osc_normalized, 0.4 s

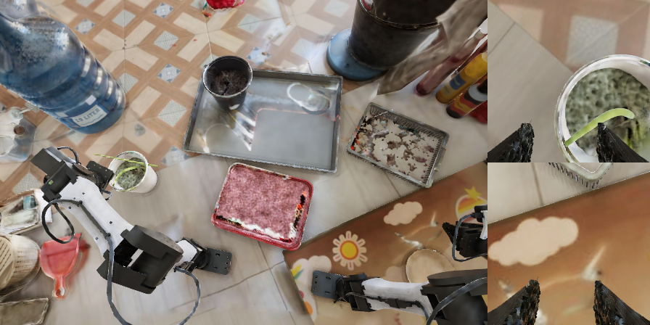R 224 -483 106, 54 29 -79, 28 -95 -15, 39. L 159 539 186, 21 36 -91, 95 -28 10, 44. Camera 51 19 891, 32 14 -94, 19 -98 -9

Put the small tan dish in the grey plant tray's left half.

[-0.321, -0.137, -0.025, 0.197, 0.069, -0.376, 0.16, 0.000, 0.000, 0.000, 0.000, 0.000, 0.000, 0.07]
